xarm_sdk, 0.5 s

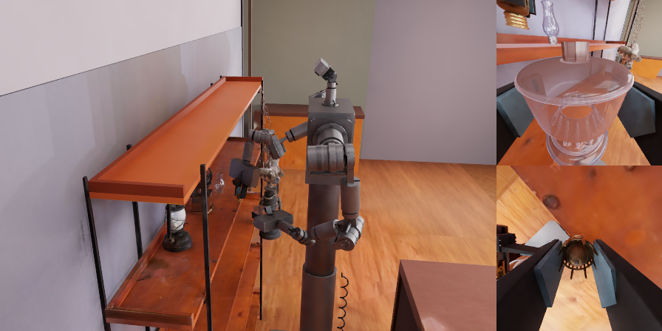R 376 -38 52, 17 7 -98, 76 -64 8, 28. L 280 -29 -34, 62 -78 -10, -78 -62 0, 66. Camera 81 1767 860, 13 -93 -34, -99 -14 0
right.set_servo_cartesian([376.1, -37.7, 52.2, 175.1, -9.1, 50.9])
right.set_gripper_position(288)
left.set_servo_cartesian([280.5, -29.1, -34.1, 178.0, -84.3, -49.4])
left.set_gripper_position(685)

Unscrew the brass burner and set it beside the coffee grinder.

right.set_servo_cartesian([457.5, -77.7, 45.2, 171.0, -15.2, 41.1])
right.set_gripper_position(0)
left.set_gripper_position(539)
